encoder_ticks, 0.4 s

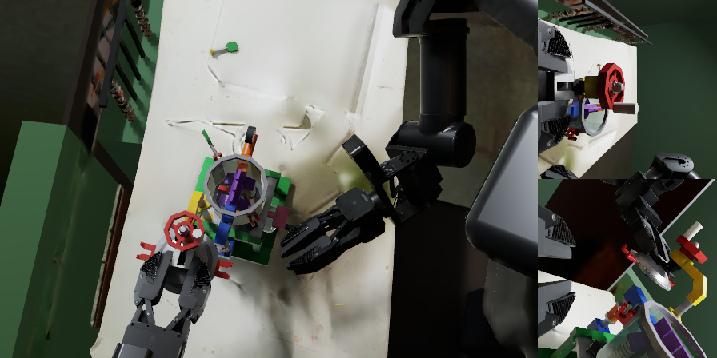R joints 127 -135 -53 -123 -69 -55 -33, 309 40 164, 70 69 -18, 41 -59 -70, 25. L joints 113 121 93 -86 64 -14 -55, 468 100 237, 4 -97 -25, -100 -4 0, 31. Camera 304 198 1105, 8 -29 -96, -97 -26 0
3488,511,1447,649,1261,1418,1677,25,3338,3425,3101,1072,2772,1885,1418,31

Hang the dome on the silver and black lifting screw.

3488,511,1447,649,1261,1418,1677,26,3338,3428,3102,1070,2772,1887,1422,16
